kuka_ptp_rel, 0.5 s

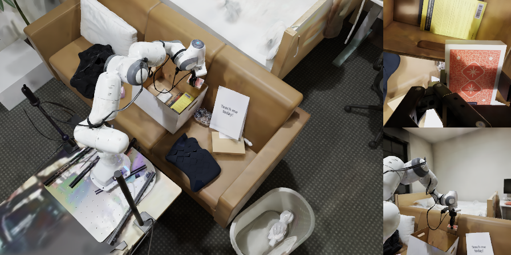R joints 22 46 -25 -93 28 132 61, 686 15 364, -1 4 -100, 97 25 0, 66. Camera -217 -725 1993, 35 30 -89, 65 -76 0

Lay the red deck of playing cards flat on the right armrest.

PTP_REL {A1 -12.50, A2 -5.56, A3 1.76, A4 -8.89, A5 -3.68, A6 5.77, A7 -28.04}
GRIP(26.2)
